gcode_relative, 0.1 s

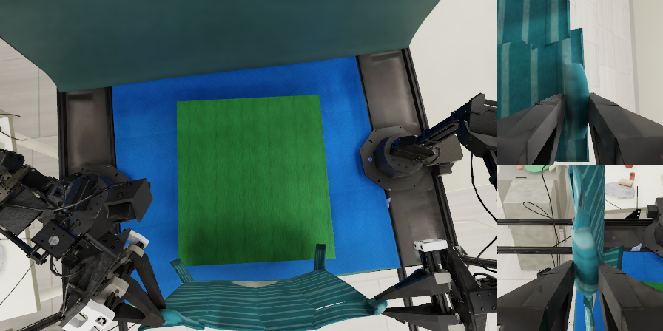R -287 -157 562, -3 98 -21, 100 3 0, 12. L -248 148 594, -70 -61 -38, -50 3 87, 12. Camera -160 19 1050, 19 -3 -98, -13 -99 0

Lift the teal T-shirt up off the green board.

T1 G91 G1 X0.0 Y0.0 Z0.0 A0.0 B0.0 C0.0 S0.0
T2 G91 G1 X0.0 Y0.0 Z0.0 A0.0 B0.0 C0.0 S0.0
